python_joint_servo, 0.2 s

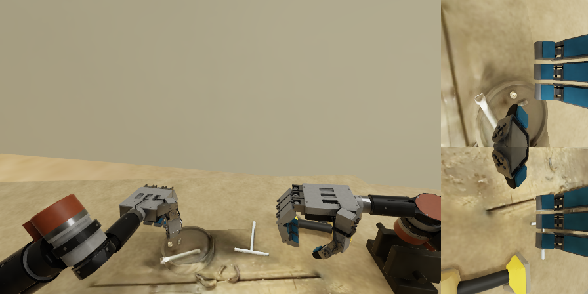R joints 158 -73 45 57 -61 54 -68, 530 -220 119, 0 0 -100, -75 -66 0, 31, tips -99 -65 136, -97 -108 134, -71 -124 130, -45 -139 126. L joints -150 -83 -34 97 11 -72 126, 633 156 80, -3 0 -100, 92 40 -2, 22, tips -99 69 133, -92 104 128, -64 117 125, -36 128 116. Torso joints 515. Base. Camera 113 0 547, 94 0 -35, 0 -100 0
right.servo_j([2.763, -1.272, 0.787, 0.996, -1.060, 0.944, -1.185])
right.gripper.move(0.031)
right.move_thumb(-0.099, -0.065, 0.136)
right.move_index(-0.097, -0.108, 0.134)
right.move_middle(-0.071, -0.124, 0.130)
right.move_ring(-0.045, -0.139, 0.126)
left.servo_j([-2.611, -1.446, -0.601, 1.686, 0.199, -1.260, 2.200])
left.gripper.move(0.022)
left.move_thumb(-0.099, 0.069, 0.133)
left.move_index(-0.092, 0.104, 0.128)
left.move_middle(-0.064, 0.117, 0.125)
left.move_ring(-0.036, 0.128, 0.116)
torso.move(0.515)
base.move(0.000, 0.000, 0.000)

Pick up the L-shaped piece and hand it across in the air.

right.servo_j([2.769, -1.362, 0.659, 1.165, -1.138, 0.768, -1.013])
right.move_index(-0.097, -0.108, 0.133)
right.move_middle(-0.071, -0.123, 0.130)
right.move_ring(-0.044, -0.138, 0.126)
left.gripper.move(0.025)
left.move_index(-0.092, 0.103, 0.128)
left.move_middle(-0.064, 0.116, 0.125)
base.move(0.000, 0.000, -0.003)
